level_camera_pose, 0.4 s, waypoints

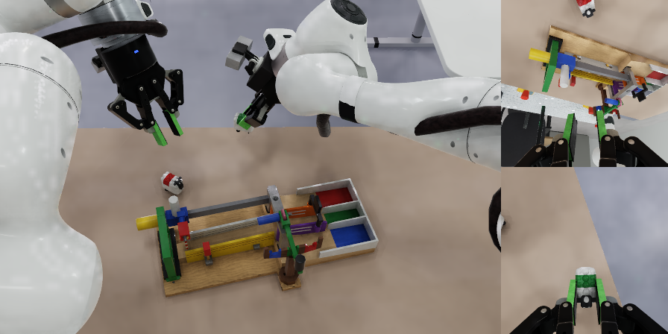R -5 754 727, -48 87 13, 28 1 96, 26. L -139 606 550, 37 84 -40, 73 0 68, 29. Camera 836, 0 79 62, 100 0 0
R499689432452587513528501596026 L465651387537584460573500568029

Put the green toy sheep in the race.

R494682410452588505511501599000 L452653365513598488560502580029
